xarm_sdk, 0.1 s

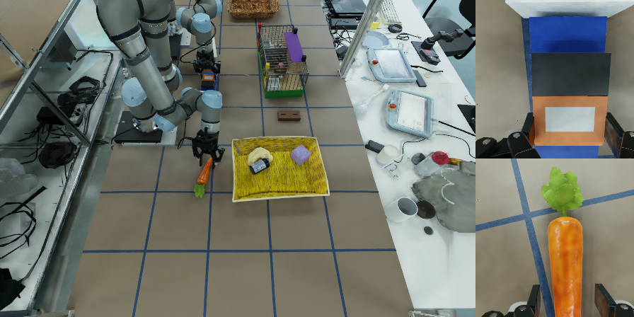R 293 -610 34, -12 -48 -87, -97 25 0, 56. L 271 -93 63, 0 -1 -100, -100 5 0, 66. Camera 428 -1120 979, 0 50 -87, 100 0 0
right.set_servo_cartesian([293.1, -610.3, 33.8, 180.0, -29.9, -104.3])
right.set_gripper_position(546)
left.set_servo_cartesian([270.6, -93.0, 63.3, 179.8, -0.5, -93.1])
left.set_gripper_position(644)

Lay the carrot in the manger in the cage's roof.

right.set_servo_cartesian([290.8, -618.5, 17.6, 179.9, -29.8, -104.2])
right.set_gripper_position(501)
left.set_servo_cartesian([269.6, -91.9, 54.7, 179.7, -0.6, -93.0])
left.set_gripper_position(312)
